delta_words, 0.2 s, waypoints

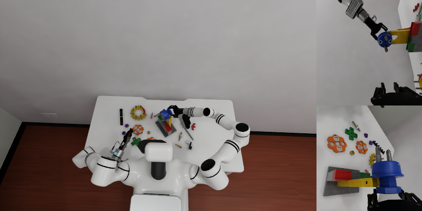R 71 1150 617, -64 66 39, -37 -71 60, 54. L -195 1134 466, 43 -8 90, 2 100 8, 27. Camera 1373, -1 87 50, 100 2 0

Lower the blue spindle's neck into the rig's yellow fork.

R down 8 near 1 tipnear 1 close 41 L away 1 tipaway 0 open 1
